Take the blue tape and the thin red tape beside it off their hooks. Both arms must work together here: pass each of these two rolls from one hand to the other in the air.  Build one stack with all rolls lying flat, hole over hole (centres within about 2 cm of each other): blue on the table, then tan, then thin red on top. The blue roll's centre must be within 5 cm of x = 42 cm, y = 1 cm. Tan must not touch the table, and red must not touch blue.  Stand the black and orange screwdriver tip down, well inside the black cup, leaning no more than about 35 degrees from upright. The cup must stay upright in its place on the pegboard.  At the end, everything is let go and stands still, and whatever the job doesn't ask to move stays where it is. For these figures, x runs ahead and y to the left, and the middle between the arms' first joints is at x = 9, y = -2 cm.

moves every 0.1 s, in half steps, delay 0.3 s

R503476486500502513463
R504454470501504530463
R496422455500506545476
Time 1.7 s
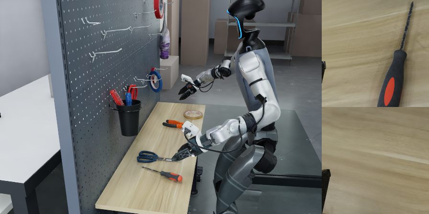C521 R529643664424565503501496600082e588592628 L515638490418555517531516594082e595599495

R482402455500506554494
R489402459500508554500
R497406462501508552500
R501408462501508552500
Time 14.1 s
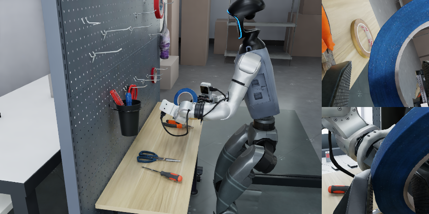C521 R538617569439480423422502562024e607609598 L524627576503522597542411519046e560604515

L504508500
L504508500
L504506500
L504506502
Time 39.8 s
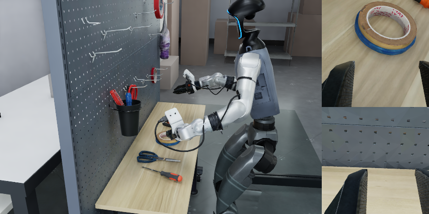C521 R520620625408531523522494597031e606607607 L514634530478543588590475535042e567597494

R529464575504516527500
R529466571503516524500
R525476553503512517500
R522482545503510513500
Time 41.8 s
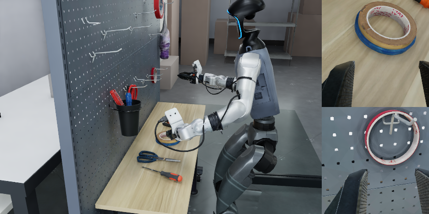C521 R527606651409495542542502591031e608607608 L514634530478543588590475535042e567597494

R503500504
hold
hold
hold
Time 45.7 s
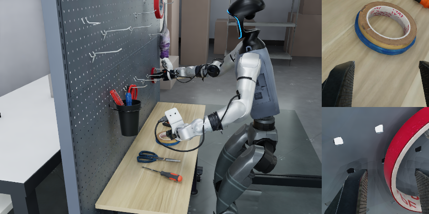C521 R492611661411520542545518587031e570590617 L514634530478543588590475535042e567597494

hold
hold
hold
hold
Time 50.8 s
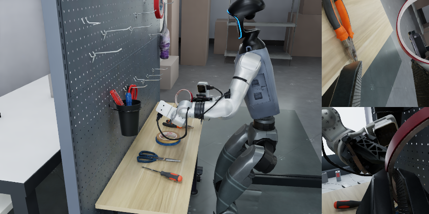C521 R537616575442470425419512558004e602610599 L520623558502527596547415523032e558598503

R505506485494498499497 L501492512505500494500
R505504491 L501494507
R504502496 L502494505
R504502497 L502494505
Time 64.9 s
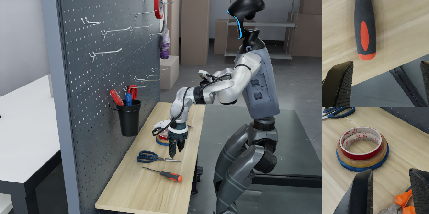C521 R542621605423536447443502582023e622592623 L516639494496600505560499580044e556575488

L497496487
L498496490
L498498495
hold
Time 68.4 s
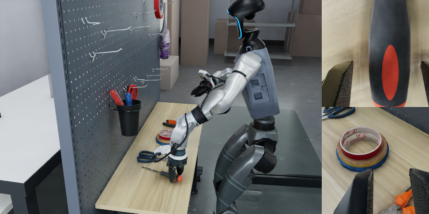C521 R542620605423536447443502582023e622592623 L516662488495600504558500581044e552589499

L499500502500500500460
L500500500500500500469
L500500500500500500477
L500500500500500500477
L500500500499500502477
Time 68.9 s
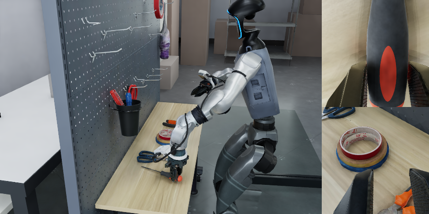C521 R542620605423536447443502582023e622592623 L516662489495600504558500581024e552589499

hold
hold
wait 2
L504474497
L506450496
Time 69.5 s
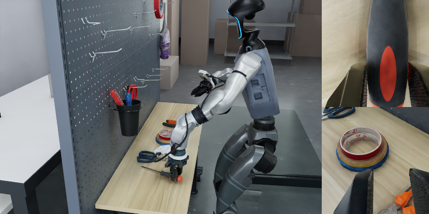C521 R542620605423536447443502582023e622592623 L516662489494600504559500581024e553588498

L503416504498510504490
L495396518497520510490
L487396521493530519490
L485408526491536522490
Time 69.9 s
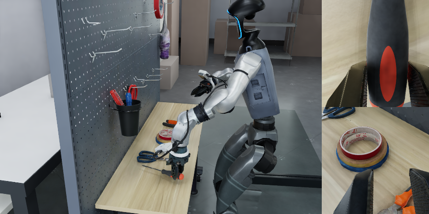C521 R542620605423536447443502582023e622592623 L517657486494600501558502581024e555585493

L479418528490540524490
L476418521490540524490
L475420519489540526490
L474420520489542526490
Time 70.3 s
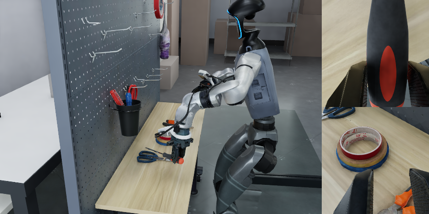C521 R542620605423536447443502582023e622592623 L516640487486599496571513570024e560574485

L473418522488542528490
L472416524488542528490
L472416524486540527490
L469416529487540525490
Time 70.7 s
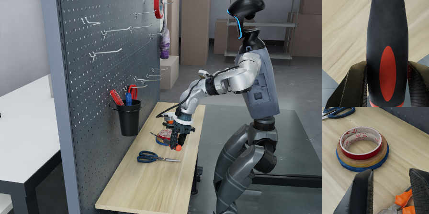C521 R542620605423536447443502582023e622592623 L514627487473596492582527550024e564562483

L473418527486538524490
L479424523483538521490
L485430517481536520490
L485432512479534519490
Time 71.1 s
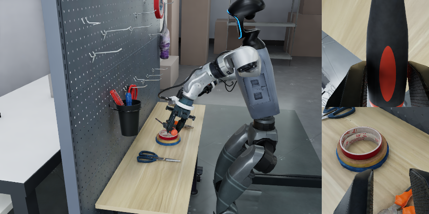C521 R542620605423536447443502582023e622592623 L511613489458590489586543526024e566546485

L488432505473534518490
L493434496468532515490
L494434490463530515490
L494434486461526514490
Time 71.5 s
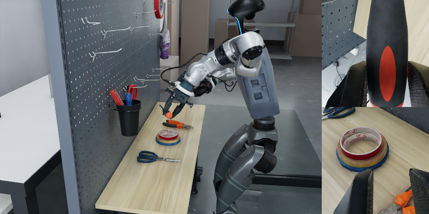C521 R542620605423536447443502582023e622592623 L507599493444582491583556502024e571538489

L491434487460526513490
L489432490459526515490
L489430495459526515490
L488426496458524517490
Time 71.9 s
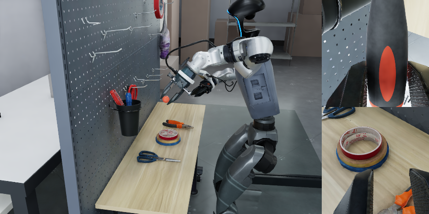C521 R542620605423536447443502582023e622592623 L504586494433574489574564477024e577541486

L487426495457522514490
L485420495458522517490
L480410499459522520490
L480410504458522521490
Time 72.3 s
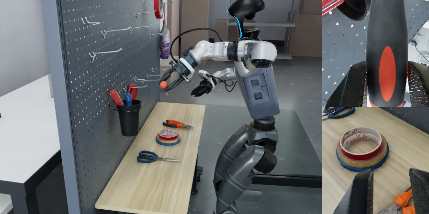C521 R542620605423536447443502582023e622592623 L503574495425565486562562452024e580543484

L475416505458522521490
L471420508456522520490e471514495
L463428506457520519490e458518494
L459434506456516520490
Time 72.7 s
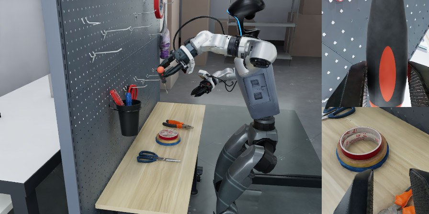C521 R542620605423536447443502582023e622592623 L500561495417554482549553431024e579544484

L451450500455512518490
L444450505454512520490
L440460503457508519490
L444468501462506517490
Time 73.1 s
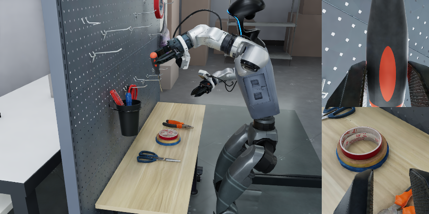C521 R542620605423536447443502582023e622592623 L494552497410541482534538414024e573546483

L453472499470504516490
L470474498481502511490
L476478499486500511490
L477480502488502510490
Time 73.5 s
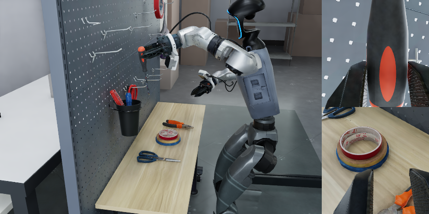C521 R542620605423536447443502582023e622592623 L484548500406530481525519405024e563549485

L477482502488502510490
L479482501489502508490
L481484502489502508490
L483484503489502508490
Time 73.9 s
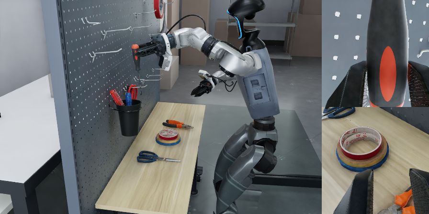C521 R542620605423536447443502582023e622592623 L479546500405524480523511403024e558551487

L483486503490502506490
L485486504492502507490
L490486502496500504490
L496486500
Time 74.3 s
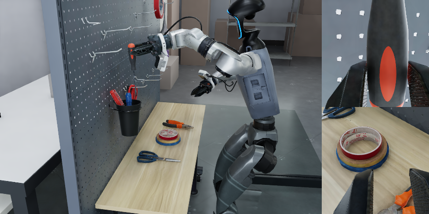C521 R542620605423536447443502582023e622592623 L476546501404521480521505402024e556552488

L499488502
L500488500
L500488500
L500488500
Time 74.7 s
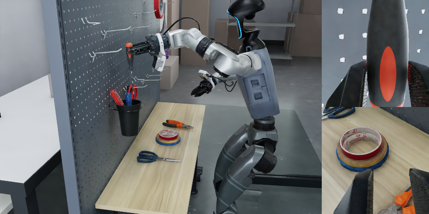C521 R542620605423536447443502582023e622592623 L474545501404520480520503402024e555552489

L500490500
L500494500
hold
hold
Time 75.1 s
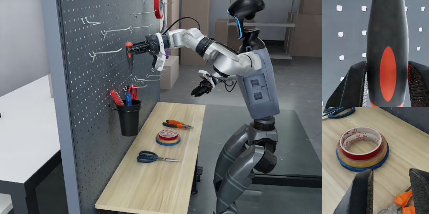C521 R542620605423536447443502582023e622592623 L474545501404519480521503402024e555552489

hold
L499522502
L499546502
L501566503
L501572507
L500574509
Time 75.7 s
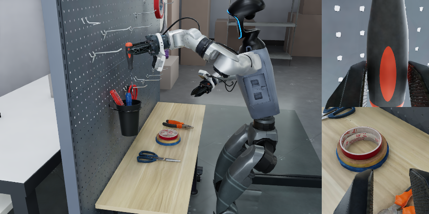C521 R542620605423536447443502582023e622592623 L474546500404519479522503402024e555552488

L499574506
L501544503
L500536500
L500536500
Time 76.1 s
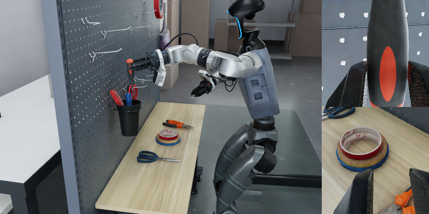C521 R542620605423536447443502582023e622592623 L474561502404520480521502402024e557555486

L501546498
L500530500
L500524500
L500520500
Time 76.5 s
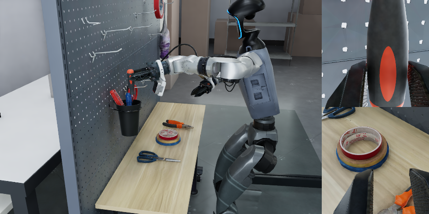C521 R542620605423536447443502582023e622592623 L474569502404519480521503402024e558557486

L501522498
L501518498
L501518498
L500518500
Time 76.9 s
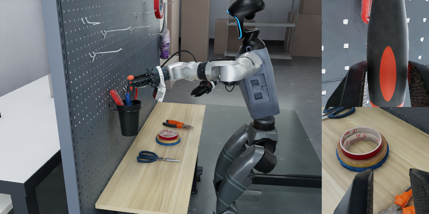C521 R542620605423536447443502582023e622592623 L474573502404519480521504402024e557559486

L501518498
L500514496
L500508496
L500502496
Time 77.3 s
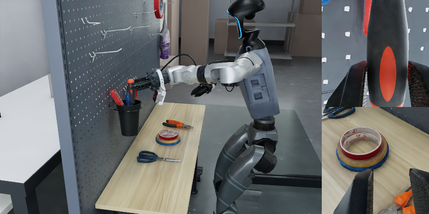C521 R542620605423536447443502582023e622592623 L474577503404519481520504402024e557560486

L500500496
L501500494
L501500494
L500500496
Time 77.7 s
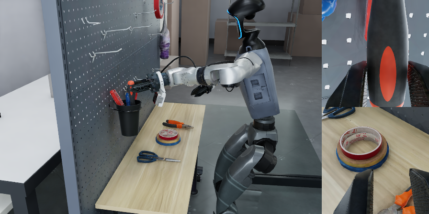C521 R542620605423536447443502582023e622592623 L474578503404519481520504402024e556561486

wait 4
L500500500499500502516
L500500500499500502516
L500500500500500500514
L502504501
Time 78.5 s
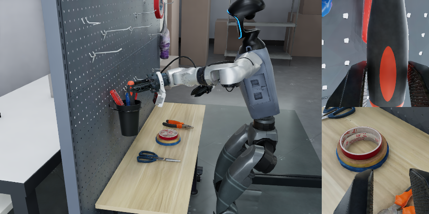C521 R542620605423536447443502582023e622592623 L474578502404518480521504402025e557561486

L502504501
L502504501
L502504501
hold
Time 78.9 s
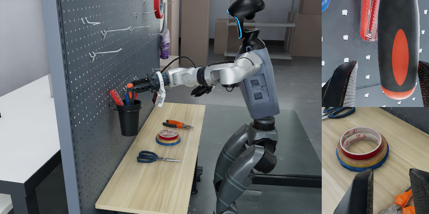C521 R542620605423536447443502582023e622592623 L474577502403517480521504402039e557561486

hold
L516492504
L533482505
L550472512
L549468518
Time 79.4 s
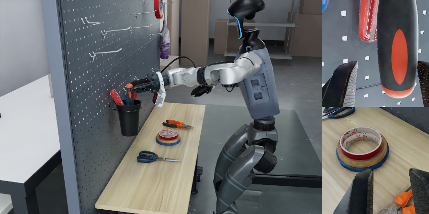C521 R542620605423536447443502582023e622592623 L475577502404517480521503402039e557560486

L545472518
L535480515
L529484510
L524486510
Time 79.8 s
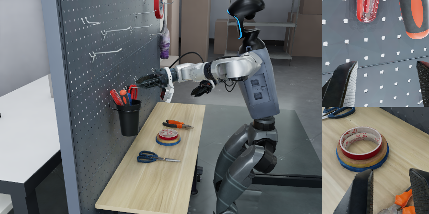C521 R542620605423536447443502582023e622592623 L482573503404518480521502402039e562555484

L519488507
L515490505
L513490505
L514490503
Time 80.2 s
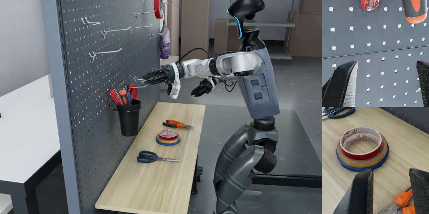C521 R542620605423536447443502582023e622592623 L488571505404518480520502402039e565551484

L515490505
L510492503
L505494503
L500496500
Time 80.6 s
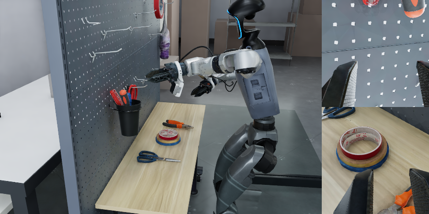C521 R542620605423536447443502582023e622592623 L490569505404519480520502402039e567549484

hold
hold
hold
hold
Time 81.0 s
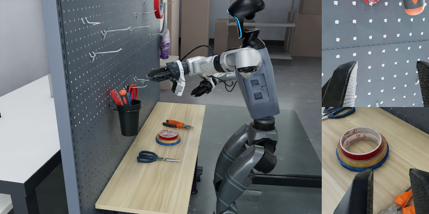C521 R542620605423536447443502582023e622592623 L491569506404519481520503402039e568548484

hold
hold
hold
hold
hold
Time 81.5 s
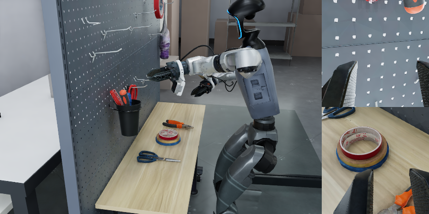C521 R542620605423536447443502582023e622592623 L491568506404518480520504402039e568548484

hold
hold
hold
hold
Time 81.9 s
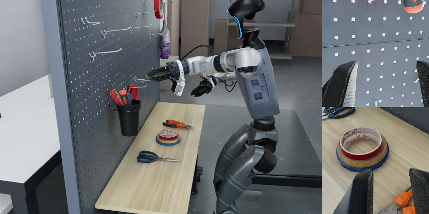C521 R542620605423536447443502582023e622592623 L491568505404518480521504402039e568548484

hold
hold
hold
hold
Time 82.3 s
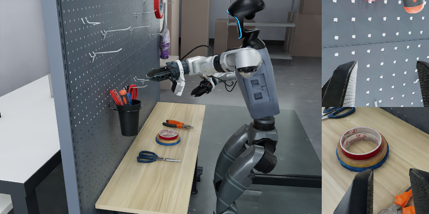C521 R542620605423536447443502582023e622592623 L491568505404518480521504402039e568548484

hold
hold
hold
hold
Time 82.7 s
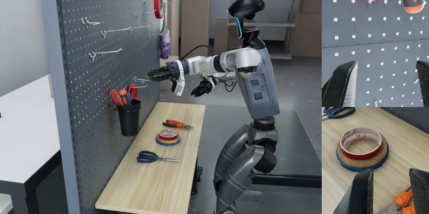C521 R542620605423536447443502582023e622592623 L491568506404518480521504402039e568548484

done
